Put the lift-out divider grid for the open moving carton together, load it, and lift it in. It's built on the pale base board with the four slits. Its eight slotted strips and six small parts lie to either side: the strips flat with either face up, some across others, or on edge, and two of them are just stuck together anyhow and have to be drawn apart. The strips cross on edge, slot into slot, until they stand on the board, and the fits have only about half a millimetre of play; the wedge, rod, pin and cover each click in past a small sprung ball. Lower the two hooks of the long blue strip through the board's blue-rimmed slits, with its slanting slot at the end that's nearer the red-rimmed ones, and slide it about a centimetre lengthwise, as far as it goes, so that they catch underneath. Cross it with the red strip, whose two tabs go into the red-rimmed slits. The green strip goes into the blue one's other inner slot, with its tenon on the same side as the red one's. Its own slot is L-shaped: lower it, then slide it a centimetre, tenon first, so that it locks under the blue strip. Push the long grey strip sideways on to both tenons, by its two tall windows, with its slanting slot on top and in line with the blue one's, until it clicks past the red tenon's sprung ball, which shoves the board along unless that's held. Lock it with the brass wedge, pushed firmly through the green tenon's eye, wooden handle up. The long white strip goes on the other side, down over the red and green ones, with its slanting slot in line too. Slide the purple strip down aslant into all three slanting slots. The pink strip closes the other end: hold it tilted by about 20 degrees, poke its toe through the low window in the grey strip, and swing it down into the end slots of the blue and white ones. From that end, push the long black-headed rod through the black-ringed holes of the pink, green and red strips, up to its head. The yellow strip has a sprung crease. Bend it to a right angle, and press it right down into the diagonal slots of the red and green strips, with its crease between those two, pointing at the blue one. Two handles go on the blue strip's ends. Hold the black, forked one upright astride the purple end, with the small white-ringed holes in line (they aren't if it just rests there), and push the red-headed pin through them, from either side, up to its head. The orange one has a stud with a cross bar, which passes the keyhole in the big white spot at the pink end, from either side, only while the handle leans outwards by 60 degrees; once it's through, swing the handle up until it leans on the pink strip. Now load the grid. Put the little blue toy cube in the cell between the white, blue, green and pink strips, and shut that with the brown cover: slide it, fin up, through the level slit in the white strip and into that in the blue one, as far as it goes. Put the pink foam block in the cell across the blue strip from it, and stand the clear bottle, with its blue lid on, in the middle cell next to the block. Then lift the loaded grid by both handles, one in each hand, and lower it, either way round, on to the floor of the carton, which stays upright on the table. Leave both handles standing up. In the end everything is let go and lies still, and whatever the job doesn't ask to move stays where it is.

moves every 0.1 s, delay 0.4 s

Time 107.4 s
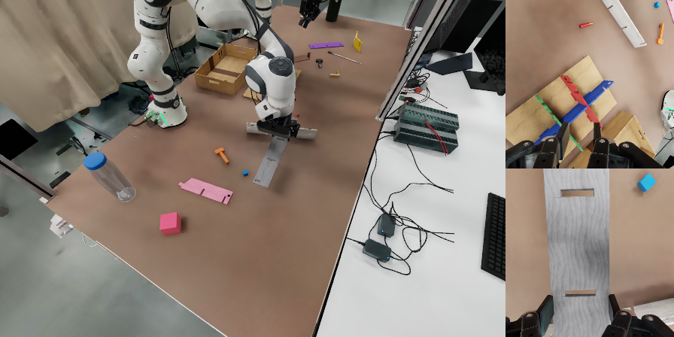C554 R525675420510598518410501544064e431558473 L555631565461586466429448452031e532550694

R505464578521527504490 L464526450506476499500
R506468580521527504490 L476539454504483500500
R506473581522526506490 L491534465502490501500
R507476581522526506490 L501523474501494501500
R508481578522525507490 L506509482500496500500
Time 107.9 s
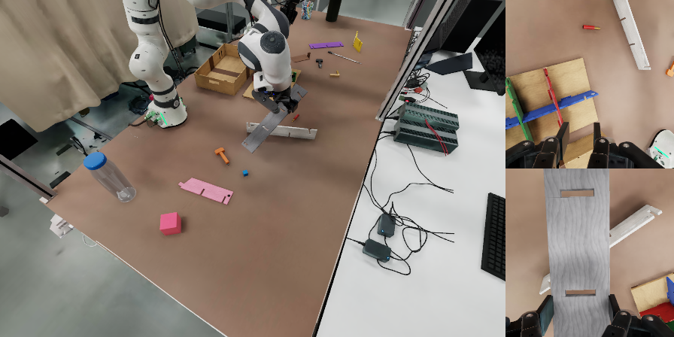C554 R528657446520591537431486571064e419550478 L531632549477591467447460426031e527551688

R509485576522525508490 L507500486
R509489574523524509490 L504496488
R509493572523524510490 L502497489
R508496568523523511490 L501499491
R508499565523522512490 L501502494
